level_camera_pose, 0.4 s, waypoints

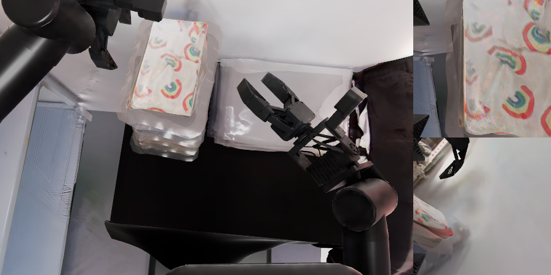R 88 622 289, -64 5 76, 58 69 44, 103. L -192 644 364, 0 100 0, -22 0 -98, 103. Camera 1044, 0 97 24, 100 0 0
R522655322436505576558569544103 L452661341500600500478500402103

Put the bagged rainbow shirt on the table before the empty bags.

R509662326436504577535590524103
